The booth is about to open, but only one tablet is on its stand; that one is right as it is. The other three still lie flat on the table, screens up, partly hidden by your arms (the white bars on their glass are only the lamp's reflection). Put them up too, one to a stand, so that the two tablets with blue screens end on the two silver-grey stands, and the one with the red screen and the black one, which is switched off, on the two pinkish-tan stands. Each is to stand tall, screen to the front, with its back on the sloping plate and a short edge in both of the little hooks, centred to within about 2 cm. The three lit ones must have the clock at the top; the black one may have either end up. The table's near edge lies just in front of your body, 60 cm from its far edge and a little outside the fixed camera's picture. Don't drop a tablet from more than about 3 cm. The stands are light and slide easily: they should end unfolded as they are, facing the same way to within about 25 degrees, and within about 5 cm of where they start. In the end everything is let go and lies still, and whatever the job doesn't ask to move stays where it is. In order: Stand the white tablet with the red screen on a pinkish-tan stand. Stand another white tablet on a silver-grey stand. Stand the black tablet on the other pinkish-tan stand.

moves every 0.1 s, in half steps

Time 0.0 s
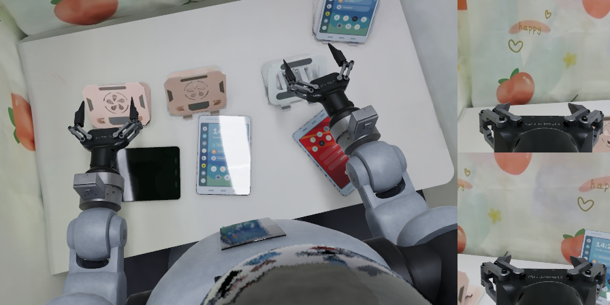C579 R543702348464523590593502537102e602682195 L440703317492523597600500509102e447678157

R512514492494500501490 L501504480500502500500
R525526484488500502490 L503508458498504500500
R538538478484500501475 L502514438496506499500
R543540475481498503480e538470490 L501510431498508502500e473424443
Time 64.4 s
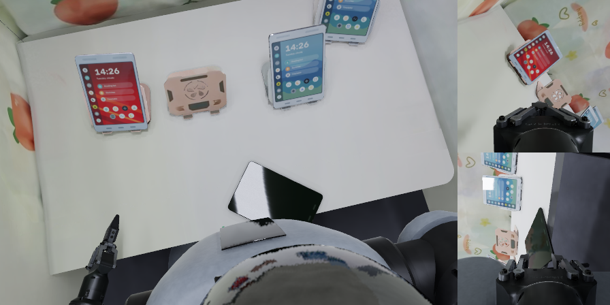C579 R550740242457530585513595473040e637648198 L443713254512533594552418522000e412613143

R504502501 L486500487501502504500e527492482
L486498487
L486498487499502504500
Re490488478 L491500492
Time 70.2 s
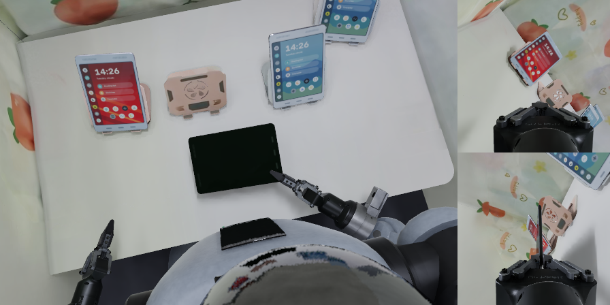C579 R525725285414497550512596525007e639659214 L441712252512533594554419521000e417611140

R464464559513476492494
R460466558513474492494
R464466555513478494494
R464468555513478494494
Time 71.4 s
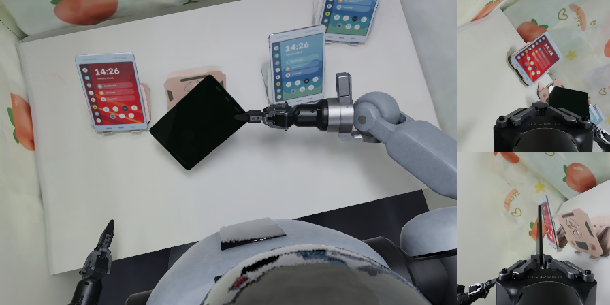C579 R504714314401512502511583554007e634672251 L441712252512533594554419521000e417611140

R474470546513480494494
R466478543516472490494
R463464563522470490494e467490622
R468464559522470490494e469474627
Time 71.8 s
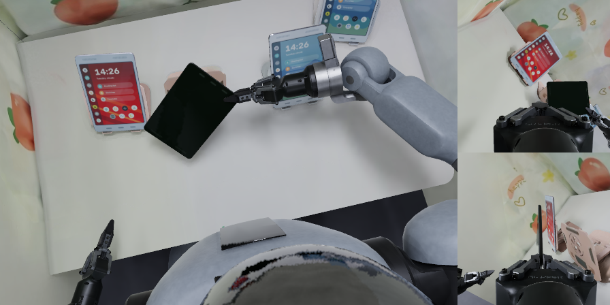C579 R499711322403521485506576565007e628673269 L441712252512533594554419521000e417611140

R475470553523468486494
R475470551521470485494
R478466547520472487494
R482466546522472488494e465440602
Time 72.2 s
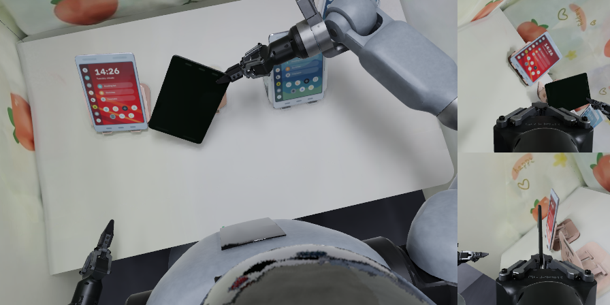C579 R495707331412535469499565576007e620667289 L441712252512533594554419521000e417611140

R485466540523472486494e467428600
R487466538523472482494
R488466533521472481494
R489462531521474481494
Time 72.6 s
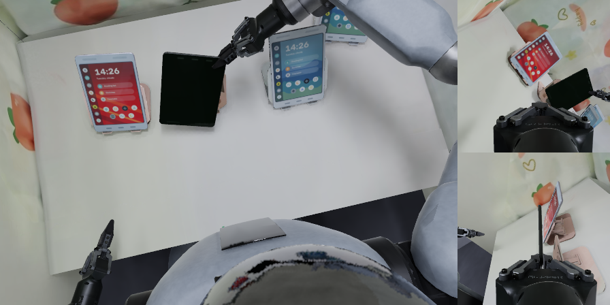C579 R493703337426553459491553585007e612654306 L441712252512533594554419521000e417611140

R489462529521478481494e462414567
R490462525519480481494e465408561
R495468519515482482494
R493472515513486486494
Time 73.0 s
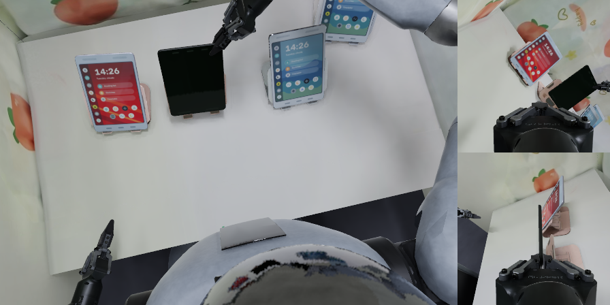C579 R492697342439567457485543589007e606640316 L441712252512533594554419521000e417611140

R495482507507494495494
R497488504e499476508
R500494500e501482504
R502494502
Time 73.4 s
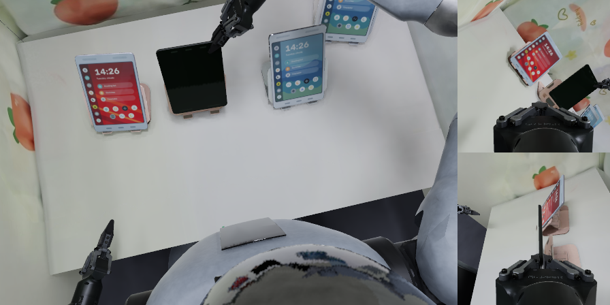C579 R492696342441569458484542590007e604636318 L441712252512533594554419521000e417611140

R500494502
R500494502
R500494502
R500496500
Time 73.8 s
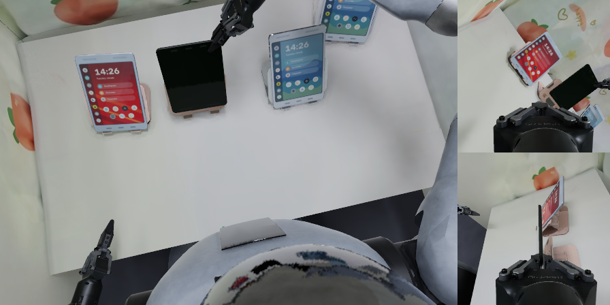C579 R492696343441569458484542590007e604636318 L441712252512533594554419521000e417611140

hold
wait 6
R496512510
R492524521
R495536519
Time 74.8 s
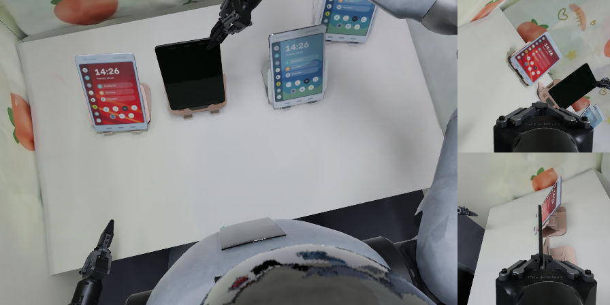C579 R491698345440568458484541590007e602636319 L441712252512533594554419521000e417611140

R498538514e484482511
R499526506e490470511
R503522507
R501520504
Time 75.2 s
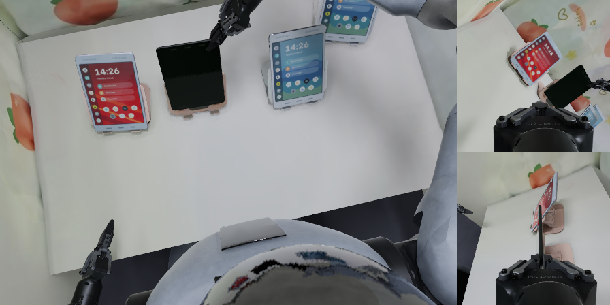C579 R490703346440568458484542589007e601633320 L441712252512533594554419521000e417611140

R500518500
R503516496e499482504
R503516494e499476506
R505516495
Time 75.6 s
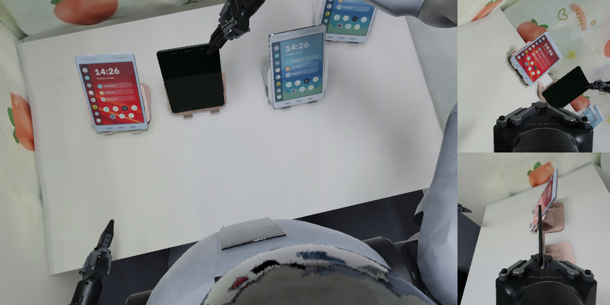C579 R490705345440568458484542589007e600632321 L441712252512533594554419521000e417611140

R503516494
R503516494
R503512494e500490502
R502508498e500486502
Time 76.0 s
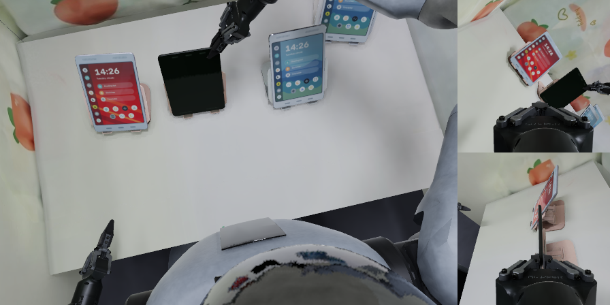C579 R491708344440568457484542589007e601631321 L441712252512533594554419521000e417611140

hold
hold
hold
hold
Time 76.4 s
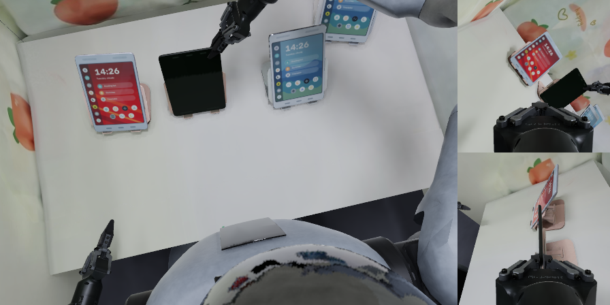C579 R491708344441568458484542589007e601630321 L441712252512533594554419521000e417611140

R500500500500502500530
R500500500500502500530
R502502500500500498524
R502504500498500498507
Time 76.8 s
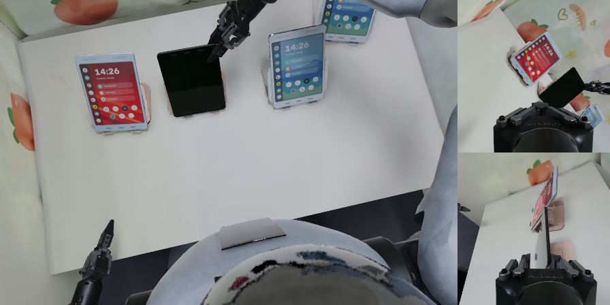C579 R490707344440568458485542589035e601630321 L441712252512533594554419521000e417611140

R502504500
R504506499
R505506497
R505506497
R504508503
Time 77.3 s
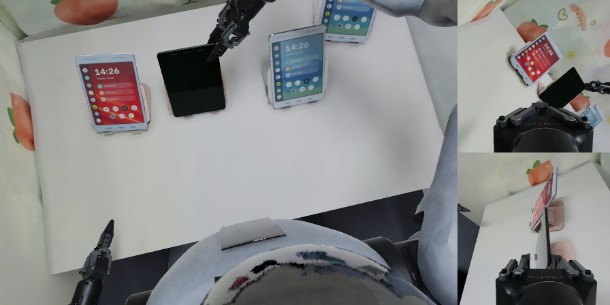C579 R490707345440568458485542589036e600630321 L441712252512533594554419521000e417611140

R502512511
R500514514
R500516514
R508506513e491480507
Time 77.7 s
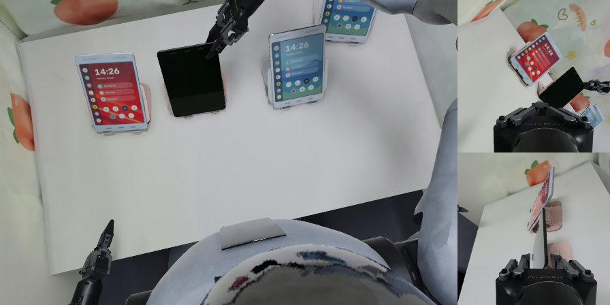C579 R490708347440568457485543589036e598630322 L441712252512533594554419521000e417611140

R514498513e497472506
R525482520
R529474521
R532470526
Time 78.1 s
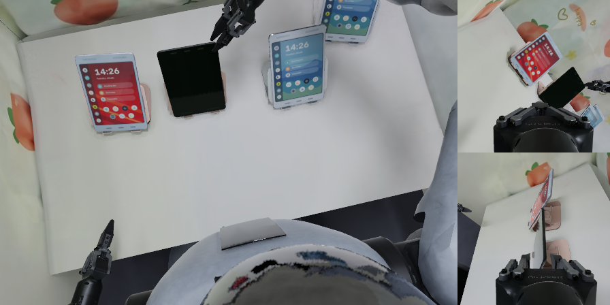C579 R494703350440568457485543589036e599625322 L441712252512533594554419521000e417611140

R534470526
R536460526e511460498
R536452528e511452498
R534450528
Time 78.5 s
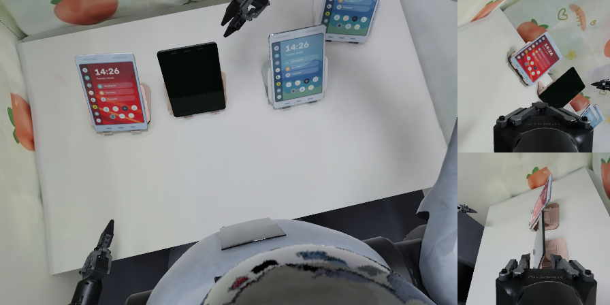C579 R500694354440568457484543589036e601618322 L441712252512533594554419521000e417611140

R533454524
R520476515
R511496508
R504506501
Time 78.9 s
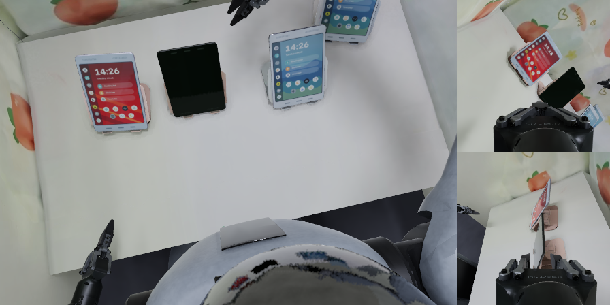C579 R503689357440568457485543589036e602615322 L441712252512533594554419521000e417611140

R504506501
R504506501
R504506501
R504506501
R502504500
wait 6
L512500502500492500500
L519500505500488500500
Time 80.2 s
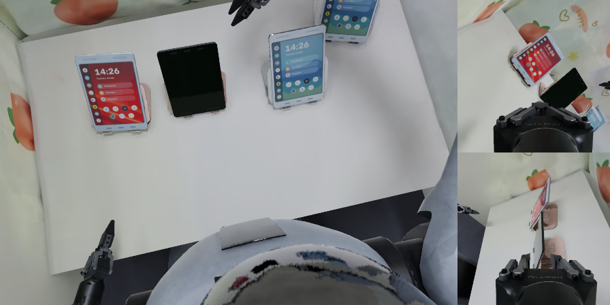C579 R503690357441568457485543589036e602615322 L442713252509533594554419523000e419612139

L525496508502488498500
L515496507502494500500e538512482
L513498504500494500500e538510482
L509496506500492500500
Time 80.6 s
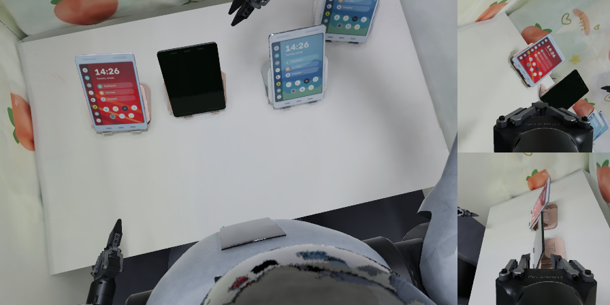C579 R503690357441568457485543589036e602615322 L445713253504533594553420526000e425614136

L515494507502492498500
L515496507502492498500
L515498507500492500500
L509496506e526506490
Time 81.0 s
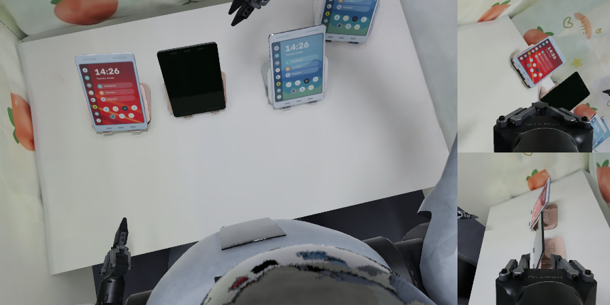C579 R503690357441568457485543589036e602615322 L448713253499533594552419529000e429616135

L505494505e517504493
L500496502
L500496502
L500498502
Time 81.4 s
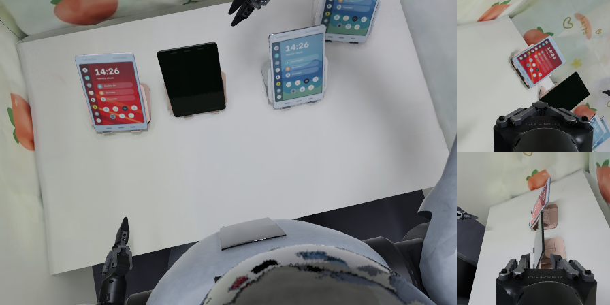C579 R503690357441568457485543589036e602615322 L448713253499533594552419529000e431616134

hold
hold
hold
hold
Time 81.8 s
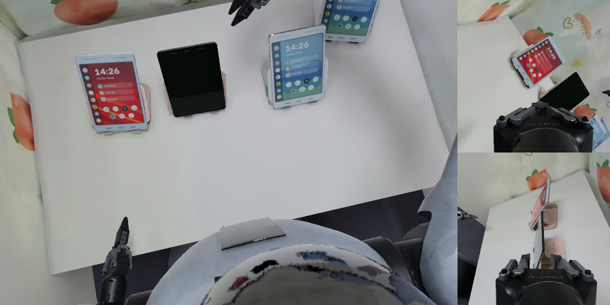C579 R503690357441568457485543589036e602615322 L448713254499533594552419529000e431616134

hold
hold
hold
hold
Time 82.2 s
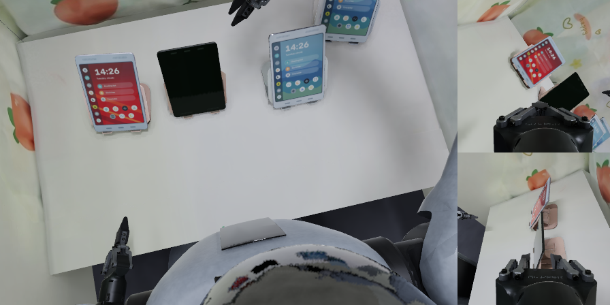C579 R503690357441568457485543589036e602615322 L448712254499533594552419529000e431616134

hold
hold
hold
hold
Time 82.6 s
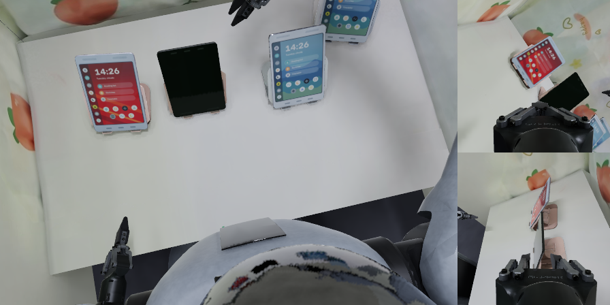C579 R503690357441568457485543589036e602615322 L448712254499533594552419529000e431616134

done
